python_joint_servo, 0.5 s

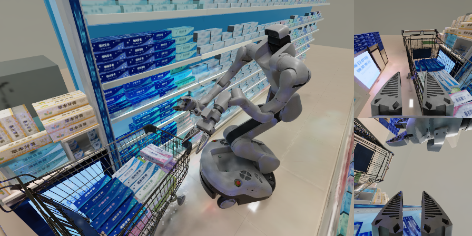R joints -37 -28 -46 -90 -82 -11 -39, 583 75 1027, 61 63 49, -62 -1 79, 66. L joints 55 -16 6 -137 -5 65 47, 570 322 909, 73 50 -47, 57 -82 0, 85. Base. Camera 762 940 1527, -16 -81 -56, -98 20 0
right.servo_j([-0.651, -0.486, -0.809, -1.563, -1.434, -0.194, -0.680])
right.gripper.move(0.066)
left.servo_j([0.958, -0.282, 0.109, -2.389, -0.086, 1.129, 0.818])
left.gripper.move(0.085)
base.move(0.000, 0.000, 0.000)

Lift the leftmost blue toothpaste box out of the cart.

left.gripper.move(0.086)
base.move(0.022, 0.010, -0.015)
